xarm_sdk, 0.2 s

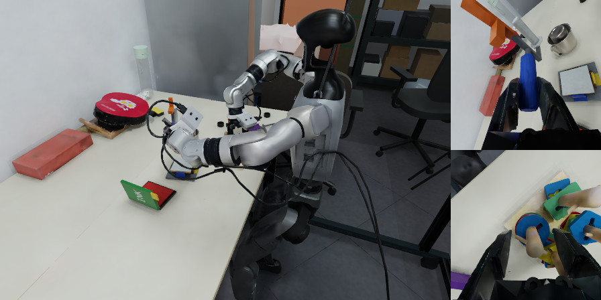R 237 -48 58, -22 14 -97, 56 83 0, 51. L 383 175 196, 60 -72 -36, -67 -21 -71, 20. Camera -16 792 627, 28 -77 -57, -94 -35 0
right.set_servo_cartesian([237.1, -48.2, 57.5, -179.7, -14.9, 145.7])
right.set_gripper_position(523)
left.set_servo_cartesian([383.2, 174.9, 196.5, -116.5, -37.3, -123.1])
left.set_gripper_position(205)

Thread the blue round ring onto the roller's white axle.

right.set_servo_cartesian([238.4, -48.6, 54.6, -180.1, -14.7, 146.1])
right.set_gripper_position(518)
left.set_servo_cartesian([383.1, 175.0, 196.3, -116.5, -37.2, -123.0])
left.set_gripper_position(79)
